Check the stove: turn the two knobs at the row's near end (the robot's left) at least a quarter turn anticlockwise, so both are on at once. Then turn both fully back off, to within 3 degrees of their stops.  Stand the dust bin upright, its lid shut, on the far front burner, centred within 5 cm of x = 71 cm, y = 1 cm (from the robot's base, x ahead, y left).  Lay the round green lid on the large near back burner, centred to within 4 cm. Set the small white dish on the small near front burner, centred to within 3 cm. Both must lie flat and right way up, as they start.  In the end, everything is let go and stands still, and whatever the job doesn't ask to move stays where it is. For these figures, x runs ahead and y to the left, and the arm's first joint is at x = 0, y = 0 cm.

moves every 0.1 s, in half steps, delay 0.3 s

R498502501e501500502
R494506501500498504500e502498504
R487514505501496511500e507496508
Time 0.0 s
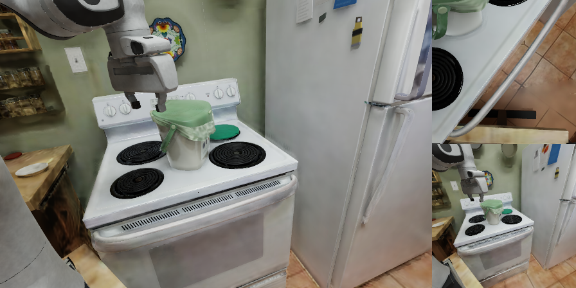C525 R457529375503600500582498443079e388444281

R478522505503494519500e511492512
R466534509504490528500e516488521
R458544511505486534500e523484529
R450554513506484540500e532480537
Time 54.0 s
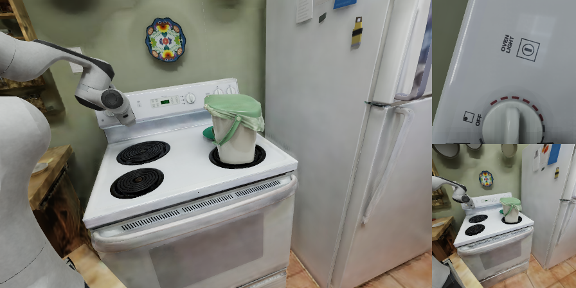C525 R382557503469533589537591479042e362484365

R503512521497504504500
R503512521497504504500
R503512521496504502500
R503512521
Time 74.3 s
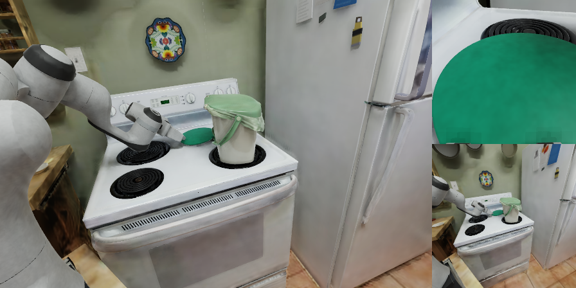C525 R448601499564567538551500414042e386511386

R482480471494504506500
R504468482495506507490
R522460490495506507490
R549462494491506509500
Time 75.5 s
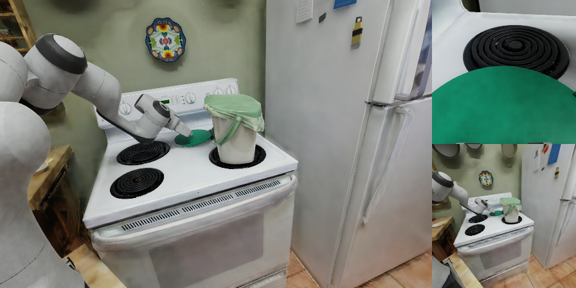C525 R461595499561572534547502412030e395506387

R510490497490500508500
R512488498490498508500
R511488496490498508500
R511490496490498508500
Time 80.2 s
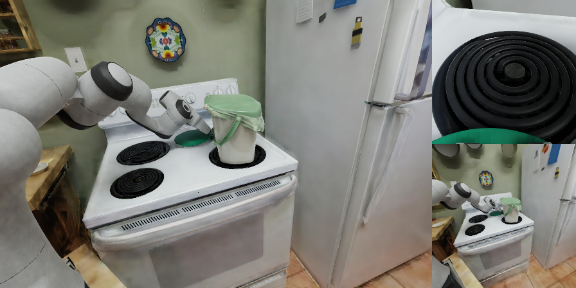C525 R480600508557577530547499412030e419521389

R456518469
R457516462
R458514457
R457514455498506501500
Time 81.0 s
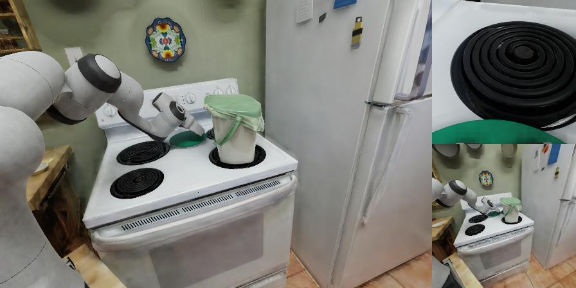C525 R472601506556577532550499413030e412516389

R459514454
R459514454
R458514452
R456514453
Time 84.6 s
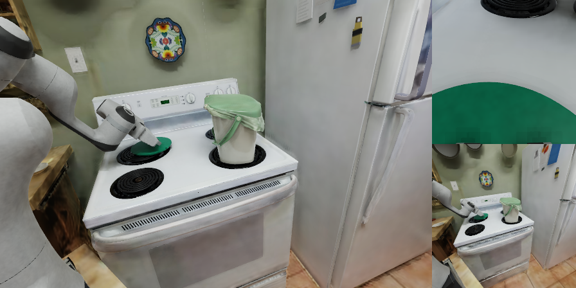C525 R422598481556577531550499413030e371494376

R482510467500506500500
R480510468500506500500
R477510467500506500500
R480510468500506500500
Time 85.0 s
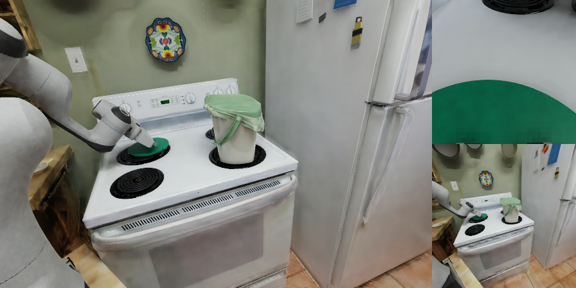C525 R419598480556577531550499413030e368493374

R484510470500506500500
R489510472500506500500
R495510473500506500500
R495510475500506500500
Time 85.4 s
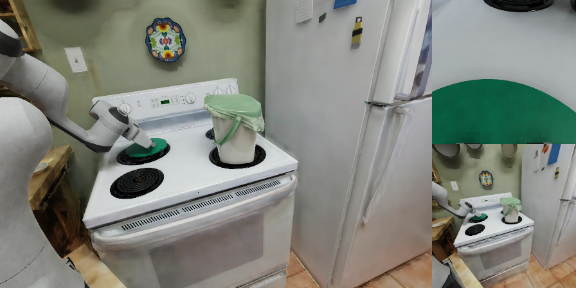C525 R417598479556577531550499413030e367492373

R495510475500506500500
R495510475500506500500
R495510475500506500500
R495510475500506500500
R498486488500506500500
R500464500500506500500
R501422486500506500512
R501384472502506499512
R502364437500504500507
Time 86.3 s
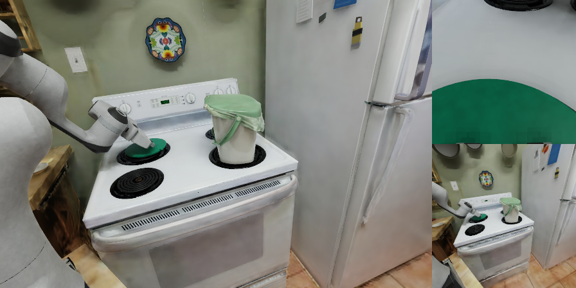C525 R416598478556577531550499413030e367491373

R503362401
R502372371
R500416388
R500422384
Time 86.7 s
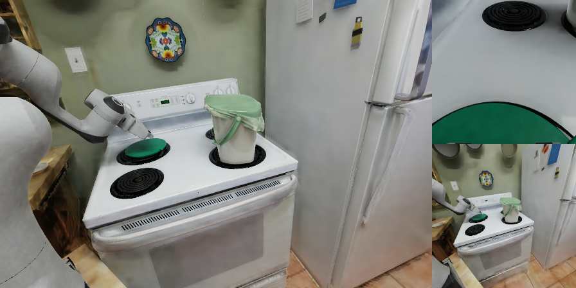C525 R417584478557576532547501412040e366484368

R501452418
R503468443
R503486464
R505494479
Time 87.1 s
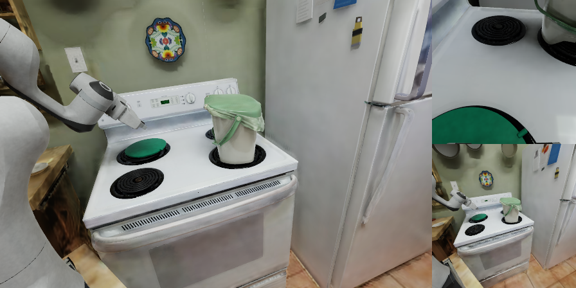C525 R417570465557576531547501412040e365469356

R506494485
R505494488
R505492488
R505492488
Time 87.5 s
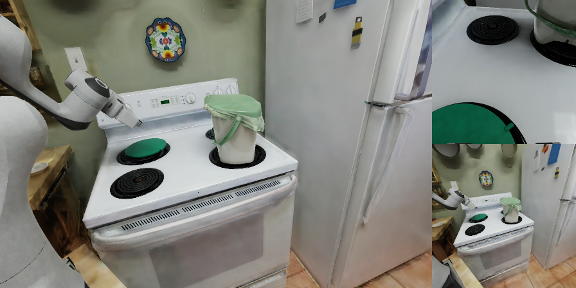C525 R417567460556577530546501411040e365465353

R505492488
R505492488
R505494488
R503494489
R500494491
R498496492
R499496494
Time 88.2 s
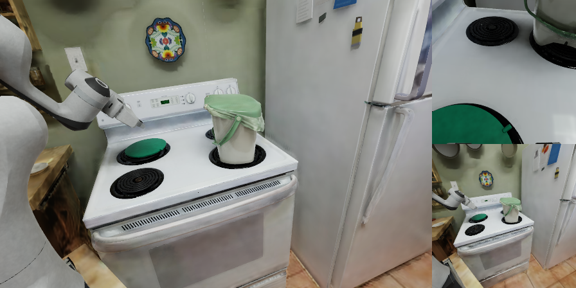C525 R418567460557577530547499412040e365465352

R499496494
R499494494
R499494494
R499494494
R499496494
R497496495
R498496496
R498496496
R499498498
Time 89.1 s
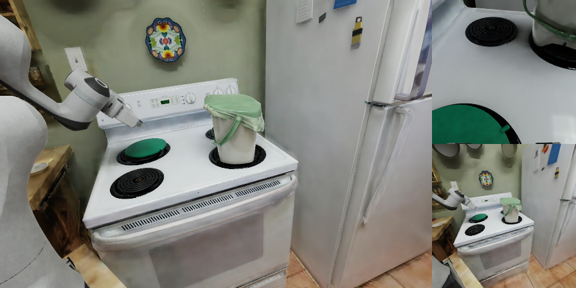C525 R418567459557577530547499412040e365465352

R501498497
R486504499501498502500e499498498
R447520506498494508500e496504500
R387546514494486515500e491510505
R315574519489478526500e488518511
R251594520485474535500e484528516
R309572518489482529500e487526518
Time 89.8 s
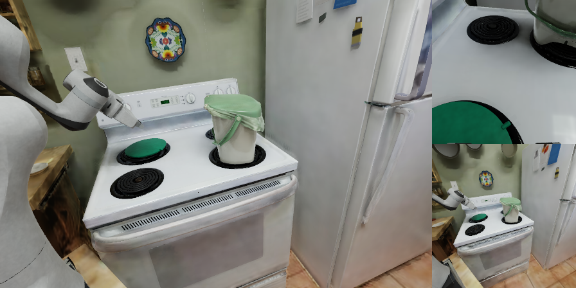C525 R415568459556577530549499413040e365465352

R285576508484480534500e487530523
R258576491479478541500e488534525
R205582470473474551500e486538528
R273562476478482539500e487534523
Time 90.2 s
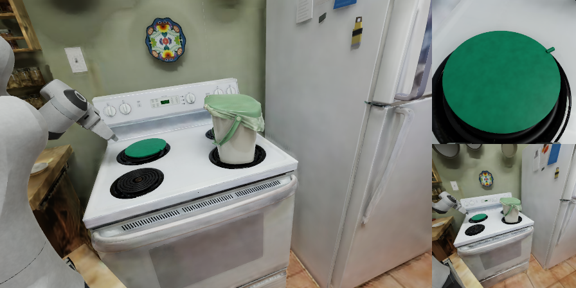C525 R382580458540586531560501420040e363467351

R266550459479482541500e486534521
R273538448478484544500e486534521
R265534437476482547500e487536523
R288524438476486543500e486534521
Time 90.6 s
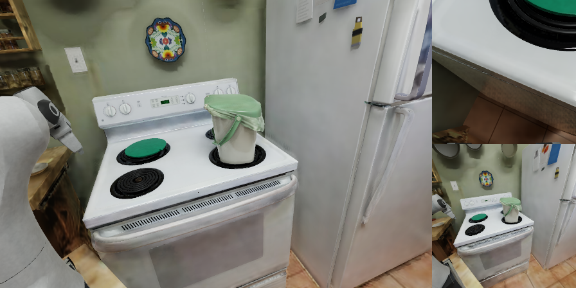C525 R343588452516595525569507428040e361469352

R347520458481490531500e488532520
R418520488487498518500e491530521
R469524510492502511500
R494528519494504506500
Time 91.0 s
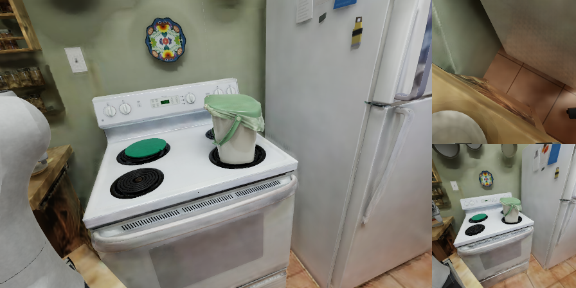C525 R309589440494599515575515435040e360470352

R499528519494504506500
R493528515494504506500
R489526513494504506500
R486526512496504505500
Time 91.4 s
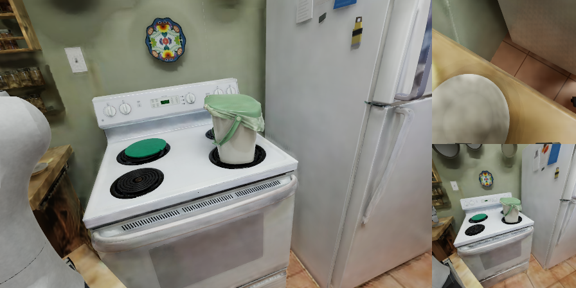C525 R303589438490599513575516436040e360471353

R488526511496504505500
R488526511496504505500
R488526511496504505500
R488526511496504505500
R488526511496504505500
R490524510496504505500
R491518509
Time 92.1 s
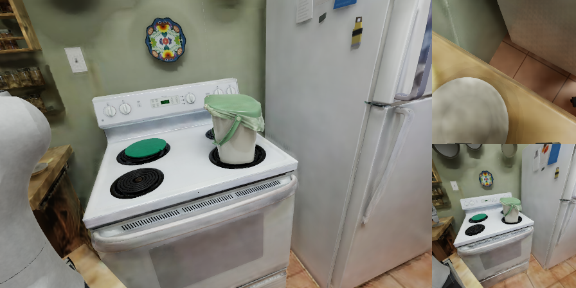C525 R304589438489599513575516436040e360471353

R497508506
R497500504
R498496501
R500494500
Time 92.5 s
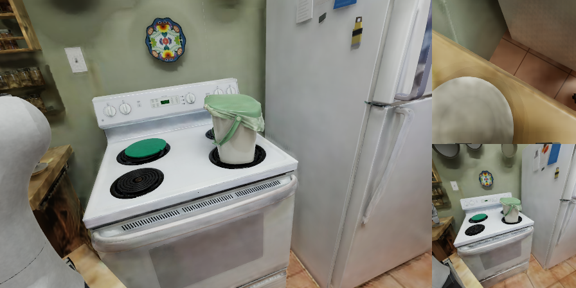C525 R302593439488599511574516435040e359474355

R500496500
R502496499
R502496499
R501496497
R501496497
R501496497
R502496499
R502496499
R502502499
R499508498
R499514498
R499514498
R498516501
R497516504
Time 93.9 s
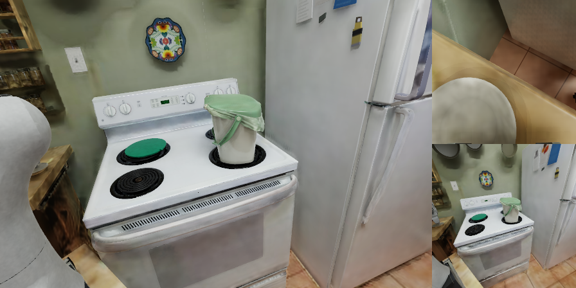C525 R302593440488599511574516434040e358475355

R497518504
R497514504
R496516505
R497516506
